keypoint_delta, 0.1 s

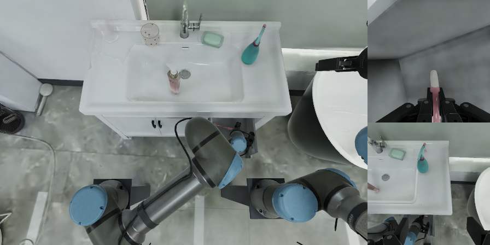R 420 474 309, -1 88 47, 100 -1 3, 88. L 343 1208 323, 22 86 46, -21 50 -84, 11. Camera 884, 1 96 29, 100 -1 0

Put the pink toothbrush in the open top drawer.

L502511505502496510498506492
